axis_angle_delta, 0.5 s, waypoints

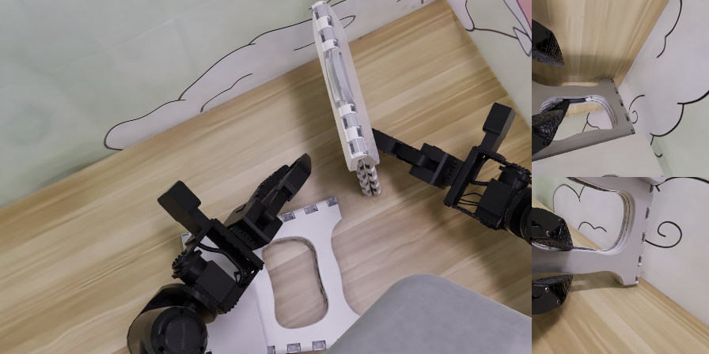R 403 -263 47, 83 41 -39, -15 -50 -85, 32. L 396 -125 94, 47 -81 -35, -17 -47 86, 55. Camera 186 36 1017, 22 -12 -97, -46 -89 0

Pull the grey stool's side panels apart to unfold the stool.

right position: 0.1 0.1 0.3; rotation: 0.90 -0.27 -0.34 9.0; gripper: 0.0
left position: 0.9 -4.1 -1.6; rotation: -0.86 0.42 -0.30 7.0
